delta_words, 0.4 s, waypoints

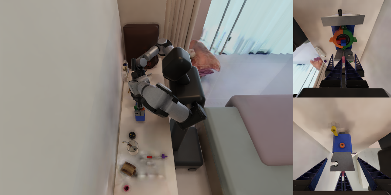R -52 994 747, 0 71 -70, 100 0 1, 103. L -51 946 712, -1 96 27, -100 -1 0, 11. Camera 1118, 0 79 61, 100 0 0

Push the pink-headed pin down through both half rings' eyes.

R right 0 tipaway 0 open 1 L down 8 near 1 tipaway 0 close 11
